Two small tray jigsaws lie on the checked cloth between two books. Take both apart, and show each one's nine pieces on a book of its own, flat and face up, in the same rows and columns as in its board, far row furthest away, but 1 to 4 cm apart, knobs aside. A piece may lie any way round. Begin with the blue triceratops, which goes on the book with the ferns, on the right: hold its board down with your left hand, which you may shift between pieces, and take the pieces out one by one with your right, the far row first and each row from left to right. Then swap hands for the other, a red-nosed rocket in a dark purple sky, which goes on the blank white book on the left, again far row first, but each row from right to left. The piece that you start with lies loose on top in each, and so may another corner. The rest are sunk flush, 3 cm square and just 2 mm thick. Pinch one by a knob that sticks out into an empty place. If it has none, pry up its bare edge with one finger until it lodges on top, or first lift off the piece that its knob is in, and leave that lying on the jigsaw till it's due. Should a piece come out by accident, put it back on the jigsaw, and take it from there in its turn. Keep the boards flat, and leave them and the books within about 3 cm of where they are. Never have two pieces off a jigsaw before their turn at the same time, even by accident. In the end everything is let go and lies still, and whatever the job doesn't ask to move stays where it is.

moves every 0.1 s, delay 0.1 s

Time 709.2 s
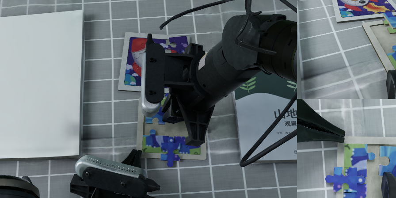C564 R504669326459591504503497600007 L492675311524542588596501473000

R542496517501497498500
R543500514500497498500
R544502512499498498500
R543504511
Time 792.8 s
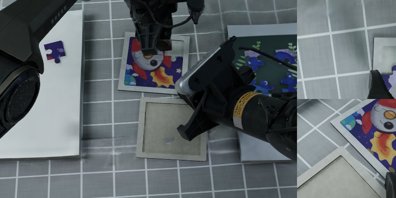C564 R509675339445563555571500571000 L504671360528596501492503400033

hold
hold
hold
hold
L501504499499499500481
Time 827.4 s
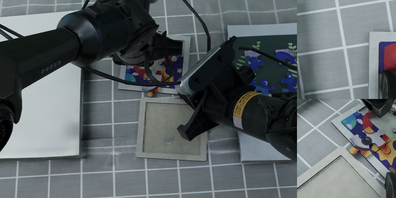C564 R510675339445563555571500571000 L492676356503593536600500490008

hold
L501496500
L501492501502500499500
L502485502503500498500
L502477504504500496500
L502478504504500497500
L501483503503500497500
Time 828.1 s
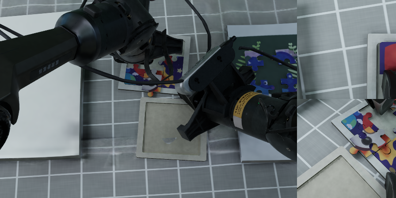C564 R510675339445563555571500571000 L492674356504593538600499490008

L501489501502500498500
L501491501
L501491501
L501491501
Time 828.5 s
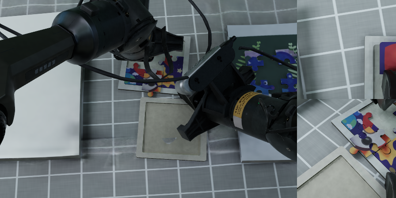C564 R510675339445563555571500571000 L492672356505592539599498490008

L501493501
L500496500
hold
hold
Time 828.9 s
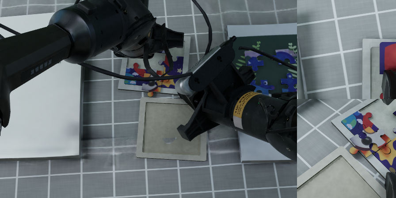C564 R510675339445563555571500571000 L493670357506592540599497490008

hold
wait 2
L487494500500498500500
L473487499500496500500
L476488500500496500500
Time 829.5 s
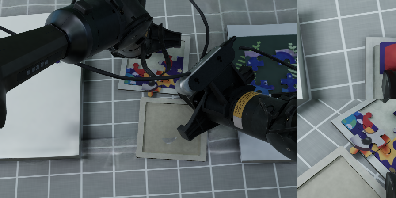C564 R510675339445563555571500571000 L489669356506592540600497492008

L471492499500497501500
L465496496500497501500
L459496494
L473497498
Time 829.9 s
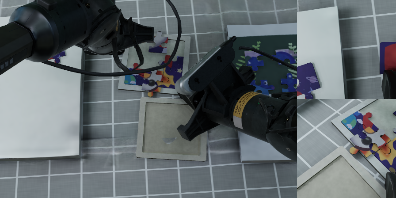C564 R510675339445563555571500571000 L479666355503592539600498495008

L474497499501498500500
L470498498
L462498497500498500500
L473498499
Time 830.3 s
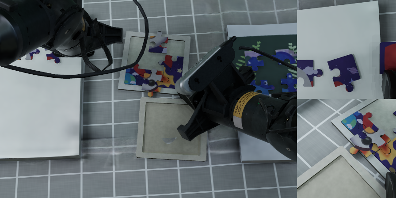C564 R510675339445563555571500571000 L466665354502592539600499499008

L473499499
L470500498501499499500
L462500497501498500500
L473500498
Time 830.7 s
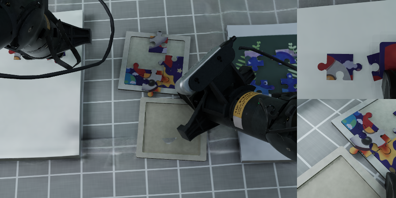C564 R510675339445563555571500571000 L455665353501592539600498501008

L473501498
L469502498501499500500
L464502497
L473502498501498500500
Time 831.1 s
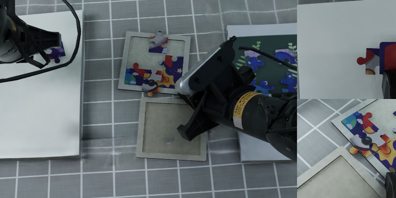C564 R510675339445563555571500571000 L446665352500592539600499503008

L479504499
L482505499501498499500
L483506499501498500500
L484505499
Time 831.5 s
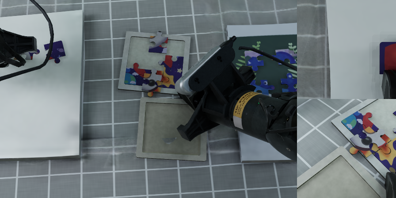C564 R510675339445563555571500571000 L438667350499592539600499505008

L487504500501498500500
L490503501
L494502501
L498504501500500500500
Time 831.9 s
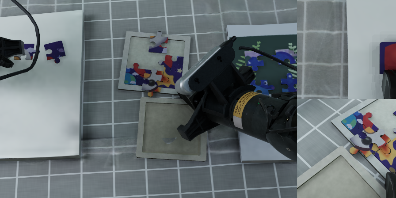C564 R510675339445563555571500571000 L433668350498592539600499508008

L500507500499500500500
L500509500498500500500
L500511499
L500511499497500500500
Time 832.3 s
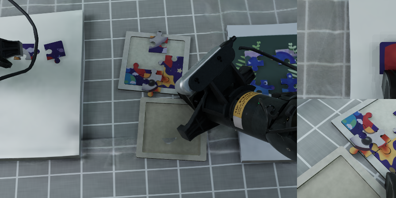C564 R510675339445563555571500571000 L433669350498592538600499507008

L500508500
L500506501
L500505501
L500505501
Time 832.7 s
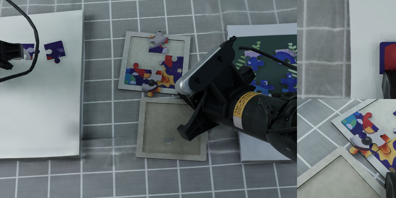C564 R510675339445563555571500571000 L433670349498593537600499507008

L500505501
L500503501
hold
L500499502
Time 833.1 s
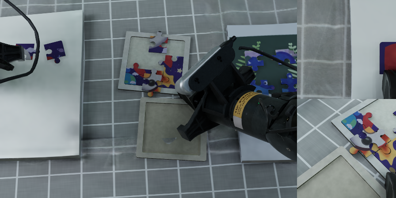C564 R510675339445563555571500571000 L433671349498593536600499508008

L500499502
hold
hold
hold
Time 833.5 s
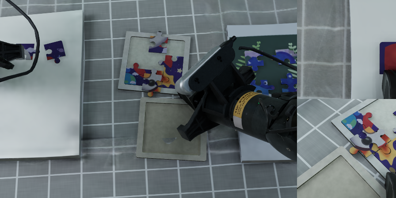C564 R510675339445563555571500571000 L433671349498593536600499508008

hold
L501491502503500500528
L501482504506500500528
L505480504506507500517
L509482504504515500500
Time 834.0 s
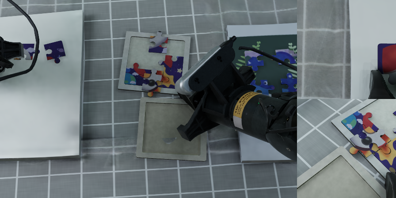C564 R510675339445563555571500571000 L433668350499592539600498506033

L515487503503521501500
L519489502502523501500
L525491501502524501500
L529491501502524501500
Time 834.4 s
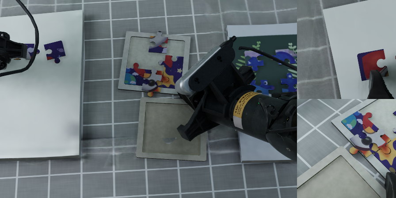C564 R510675339445563555571500571000 L437666351507591540599499486033

L535492501501524501500
L539493501501525501500
L542496500500525501500
L543499499500525501500
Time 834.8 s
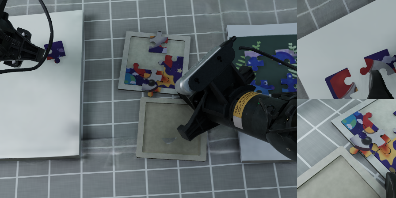C564 R510675339445563555571500571000 L449664352518591538590500457033

L546500498500524501500
L547500499500524501500
L547501499499524501500
L547501498499524501500
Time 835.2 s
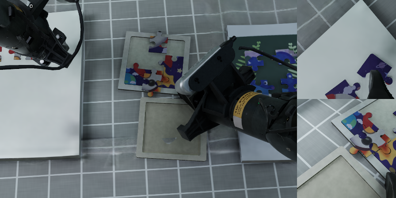C564 R510675339445563555571500571000 L464664353526591532575502434033

L533501497499517501500
L533502496500517501500
L537502497500519501500
L543503497500523501500
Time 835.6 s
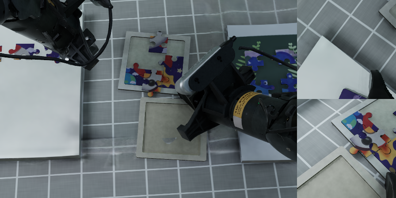C564 R510675339445563555571500571000 L475664354531591527560503420033

L545504496499524501500
L542504496499524501500
L539505495499524501500
L527503495499517501500
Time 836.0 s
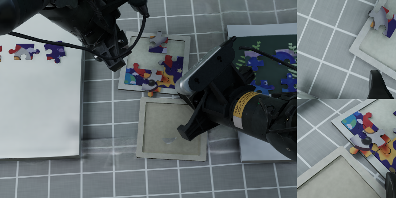C564 R510675339445563555571500571000 L487665354536591519540503408033

L523504494499516501500
L522504495499516501500
L520503495500515501500
L519504494499516501500
